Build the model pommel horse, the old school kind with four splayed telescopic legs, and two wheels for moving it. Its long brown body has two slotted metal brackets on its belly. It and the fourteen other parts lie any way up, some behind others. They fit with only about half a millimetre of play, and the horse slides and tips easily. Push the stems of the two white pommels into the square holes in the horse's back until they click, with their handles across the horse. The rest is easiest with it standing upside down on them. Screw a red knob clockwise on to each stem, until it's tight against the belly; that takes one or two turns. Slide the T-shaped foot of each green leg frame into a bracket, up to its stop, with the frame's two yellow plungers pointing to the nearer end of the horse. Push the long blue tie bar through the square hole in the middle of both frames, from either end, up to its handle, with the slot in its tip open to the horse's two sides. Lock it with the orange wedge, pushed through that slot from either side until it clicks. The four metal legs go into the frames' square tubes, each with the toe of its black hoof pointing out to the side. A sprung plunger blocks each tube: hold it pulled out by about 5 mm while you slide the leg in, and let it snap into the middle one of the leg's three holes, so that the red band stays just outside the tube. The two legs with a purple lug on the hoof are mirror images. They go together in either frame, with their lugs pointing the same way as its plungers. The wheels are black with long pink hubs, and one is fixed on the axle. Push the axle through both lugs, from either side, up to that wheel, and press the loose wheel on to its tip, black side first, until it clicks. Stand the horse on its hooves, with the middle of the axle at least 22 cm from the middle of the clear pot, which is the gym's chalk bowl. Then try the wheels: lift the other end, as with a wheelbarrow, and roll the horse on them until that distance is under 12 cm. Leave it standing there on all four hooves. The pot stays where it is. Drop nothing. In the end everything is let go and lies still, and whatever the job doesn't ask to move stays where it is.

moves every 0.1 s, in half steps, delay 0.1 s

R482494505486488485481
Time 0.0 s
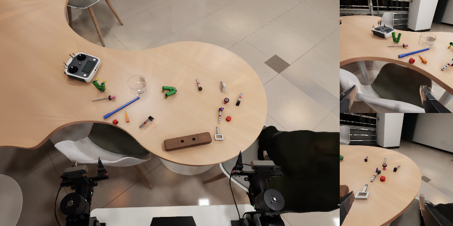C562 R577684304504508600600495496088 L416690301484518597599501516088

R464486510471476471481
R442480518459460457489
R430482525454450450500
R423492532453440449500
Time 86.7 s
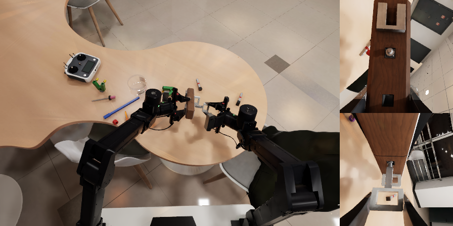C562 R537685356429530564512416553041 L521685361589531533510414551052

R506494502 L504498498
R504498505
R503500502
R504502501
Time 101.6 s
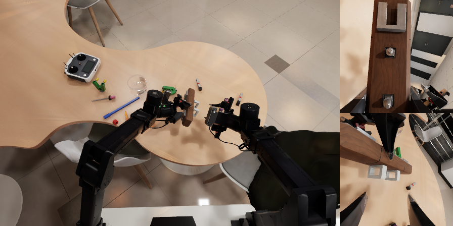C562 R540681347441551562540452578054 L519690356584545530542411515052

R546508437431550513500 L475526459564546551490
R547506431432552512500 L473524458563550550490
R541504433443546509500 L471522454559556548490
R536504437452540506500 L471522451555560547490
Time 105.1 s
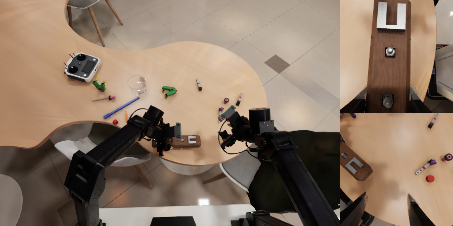C562 R552680327461579548578501563054 L500711325553585501502500400052

L500506500
L497506501
L497506501
L498506499
L497506501
L497506501
L497506501
L497504501
L497504501
L497504501
L498504499
L497504501
R499500502500500500487 L497504501501498503514
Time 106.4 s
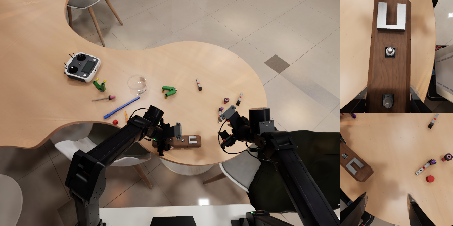C562 R552680327461579548578501563054 L501711325554584500502499400052

R500500500500500500487 L497504501501498503514
R500500500500500500492 L497502501501498503511
hold
hold
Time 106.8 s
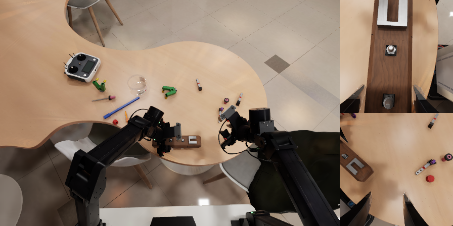C562 R552680327461579548578501563042 L500712325553585501502500400065

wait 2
R509504523500484483500
R517508546500470468500
R527522564498452453500 L484472499
R533530569496442446500 L468446500
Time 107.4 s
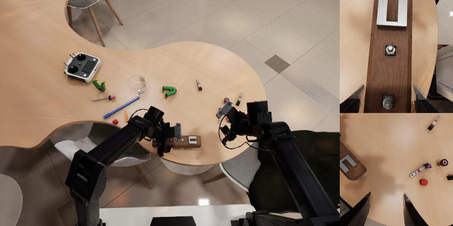C562 R554681336467585542567489574042 L500711324552585500502499400065

R537540566493434447500 L452432506501492498500
R539546560489430449500 L447434507501484498500
R540554551485426454500 L423434510499458497500
R541560547483426457500 L402432513501436496500
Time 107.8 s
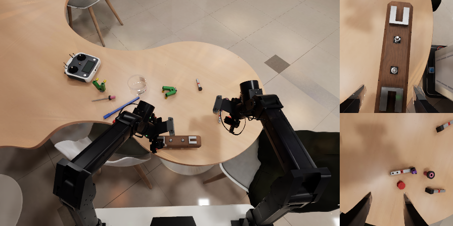C562 R561689350482595526526479594042 L490698326553585508514500401065

R538564536480426462500 L385434516505420493500
R537564530476426467500 L386436514507414490500
R534556518478434475500 L398448508505422489500
R529550510479444481500 L409456506506430487500
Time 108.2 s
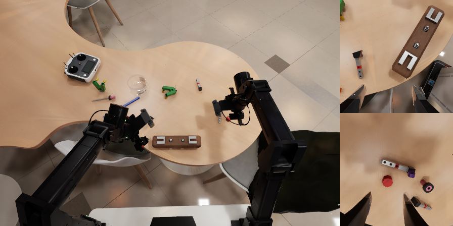C562 R567700357493599511484488598042 L471686327547582533555502417065

R522536503485458487500 L434472501505448489500
R517530500487468491500 L450478502504460491500
R509514497492480494500 L475490505502478494500
R505506493495490497500 L488496507501490498500
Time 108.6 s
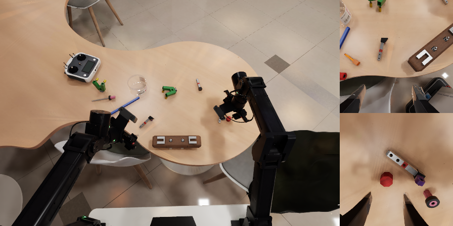C562 R571707360499600502459498591042 L458681327538579549579499439065

R500500493 L497500505
R499500494 L497500505
R499500494 L498500506
R499500494 L498500506
R501500496 L499500504
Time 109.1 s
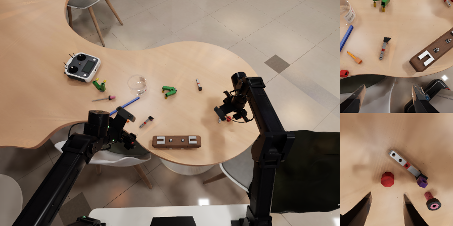C562 R572707359500600501458499591042 L458680327538578549580499440065

hold
hold
hold
hold
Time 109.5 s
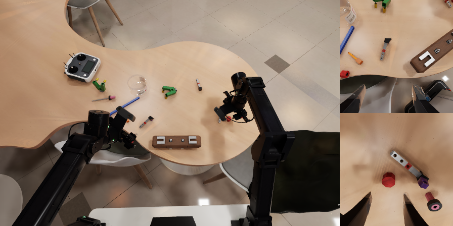C562 R572707359500600500458500591042 L458680328538578550580500440065

hold
R500518500
R500536500
R501542503
R501538506
R501532506
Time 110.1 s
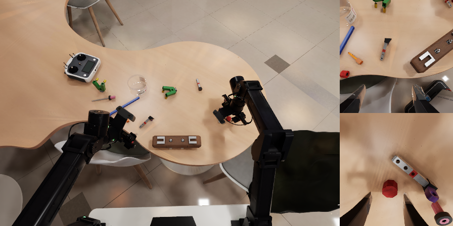C562 R572715358500600499458501591042 L458680328538578550580500440065

R501526506
R501520506
R502518504
R502512504
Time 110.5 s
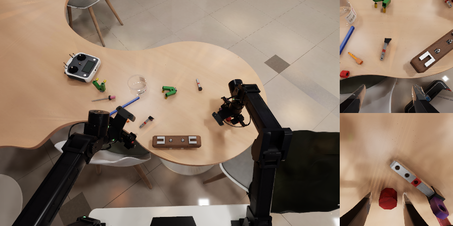C562 R571719358500600500458500591042 L458680328538578550580500440065

R502506504
R502504501
R502504501
R502504501
hold
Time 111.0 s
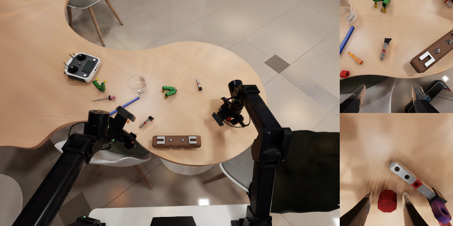C562 R572719358500600500458500591042 L458680328538578550580500440065

hold
hold
R500502500498502499470
R500502500498502499470
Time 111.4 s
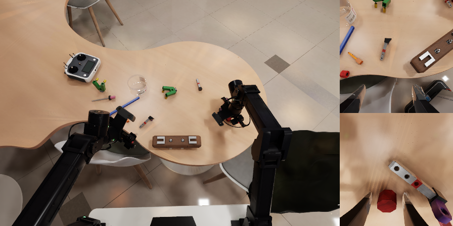C562 R572719359500600500458500591030 L458680328538578550580500440065

R500500500500502500482
R500498500500500500490
R500498500500500500490
R500498500500500500490
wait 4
L507508500489488488500
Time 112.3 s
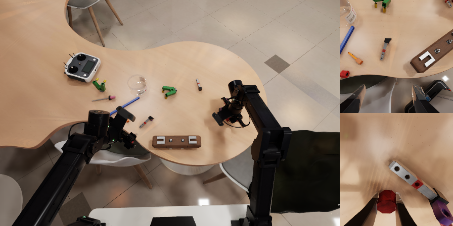C562 R572720358500600500458500591022 L458680328538578550580500440065

L513516502478476475500
L522524500464462464500
L527524499456452458500
L528524498451446455500
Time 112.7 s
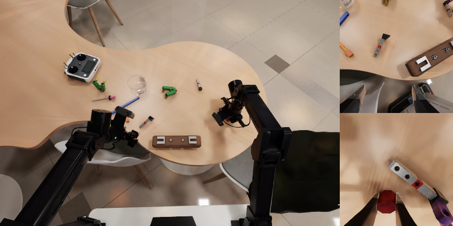C562 R572719358500600500458500591022 L461685328542580543588475461065

L529526496447446454500
R500460486 L529524496444446457500
R500420471 L528524495443444459500
R451412469500480500490 L526522494441444462500
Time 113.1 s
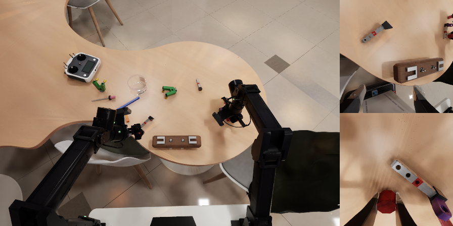C562 R572713356500600500458500591022 L465691328550581531584446505065

R399434475500460500490 L526522494440444464500
R358466471497442501490 L525522495439444466500
R356474467499438502490 L524520492438444467500
R363474463499440502490 L524520492435444471500
